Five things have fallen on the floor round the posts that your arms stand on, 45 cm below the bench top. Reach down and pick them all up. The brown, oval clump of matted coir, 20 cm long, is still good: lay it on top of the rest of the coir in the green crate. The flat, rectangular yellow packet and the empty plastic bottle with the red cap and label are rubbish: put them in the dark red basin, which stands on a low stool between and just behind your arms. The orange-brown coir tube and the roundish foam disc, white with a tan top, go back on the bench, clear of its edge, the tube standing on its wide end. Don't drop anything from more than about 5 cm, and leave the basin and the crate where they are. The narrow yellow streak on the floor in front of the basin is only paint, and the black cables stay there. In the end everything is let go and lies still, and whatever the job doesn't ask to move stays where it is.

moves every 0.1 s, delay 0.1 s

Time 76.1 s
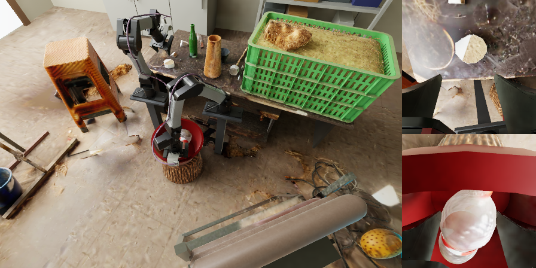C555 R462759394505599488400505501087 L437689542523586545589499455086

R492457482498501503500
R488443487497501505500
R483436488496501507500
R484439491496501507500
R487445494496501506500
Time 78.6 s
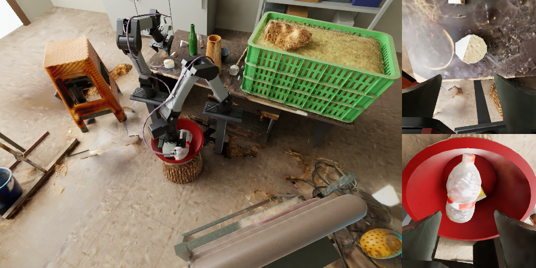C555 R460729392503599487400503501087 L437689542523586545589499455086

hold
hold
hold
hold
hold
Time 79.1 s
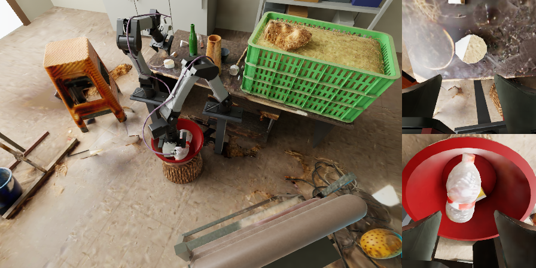C555 R460729392502599487400503501087 L437689542523586545589499455086

done
